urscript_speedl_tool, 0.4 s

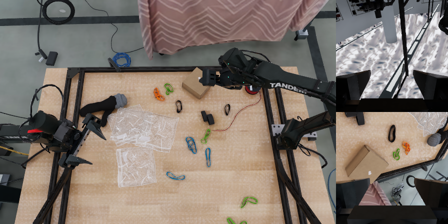R 158 859 481, -57 76 31, -82 -54 -18, 80. L -228 773 189, 83 -27 -48, 46 -15 87, 80. Camera 1043, 0 92 38, 100 0 0

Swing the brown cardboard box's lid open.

speedl(in_tool([-0.134, -0.097, 0.150, 0.57, 0.09, 0.90]), a=5) # right
rq_move(0) # right
speedl(in_tool([0.000, 0.000, 0.000, 0.00, 0.00, 0.00]), a=5) # left
rq_move(0) # left
